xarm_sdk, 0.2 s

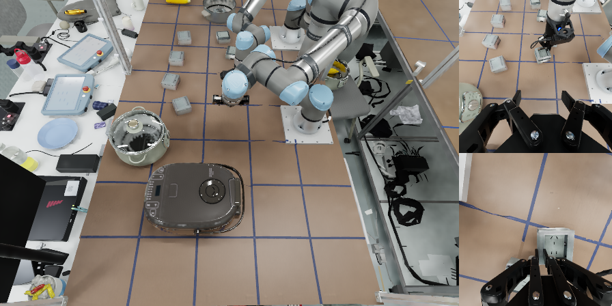R 365 182 67, 0 0 -100, 96 28 -1, 15. L 426 452 256, 0 -50 -87, -100 -1 0, 88. Camera 469 1124 1033, -4 -48 -87, -100 0 5
right.set_servo_cartesian([364.9, 181.6, 66.6, -179.7, 0.2, 106.4])
right.set_gripper_position(148)
left.set_servo_cartesian([425.9, 452.3, 256.0, 179.8, -29.8, -89.4])
left.set_gripper_position(850)

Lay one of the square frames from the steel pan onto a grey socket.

right.set_servo_cartesian([365.2, 182.7, 61.3, -179.6, 0.3, 106.4])
right.set_gripper_position(2)
left.set_servo_cartesian([425.9, 452.3, 255.9, 179.8, -29.8, -89.4])
